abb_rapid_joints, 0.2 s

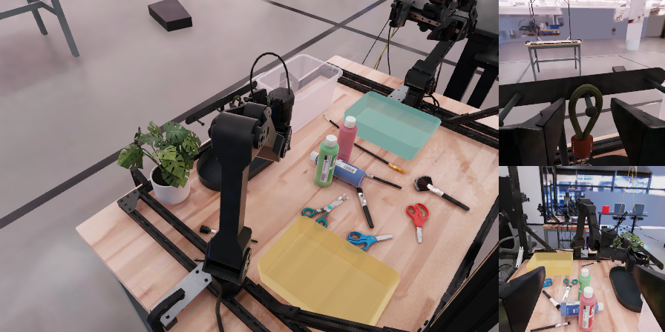R joints 0 22 43 -25 1 -3, 6 -237 349, 3 100 -7, 100 -3 5, 80. L joints 23 105 44 53 -55 -4, 287 116 178, 97 -22 -7, -22 -98 -2, 43. Camera -280 684 742, 48 -51 -71, -74 -68 -1
T_ROB_R: MoveAbsJ [0.1,22.3,43.4,-25.0,1.2,-2.7], vmax, fine, tool0;
T_ROB_R: g_MoveTo 79.8;
T_ROB_L: MoveAbsJ [22.6,105.0,44.5,52.9,-55.4,-3.8], vmax, fine, tool0;
T_ROB_L: g_MoveTo 43.0;

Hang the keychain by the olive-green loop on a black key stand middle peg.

T_ROB_L: g_MoveTo 43.7;
